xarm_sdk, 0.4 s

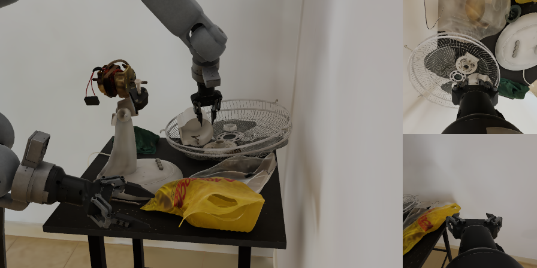R 536 -222 181, 95 13 -28, 14 -99 1, 102. L 558 386 126, -3 37 -93, -94 -33 -10, 32. Camera 724 -907 618, -13 92 -38, 99 14 0
right.set_servo_cartesian([536.4, -222.3, 181.2, 178.1, -73.6, 9.9])
right.set_gripper_position(850)
left.set_servo_cartesian([558.4, 385.5, 125.7, -174.1, 21.3, -68.7])
left.set_gripper_position(269)

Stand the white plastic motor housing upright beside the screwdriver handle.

left.set_servo_cartesian([569.5, 391.4, 121.7, -177.5, 29.3, -71.2])
left.set_gripper_position(264)
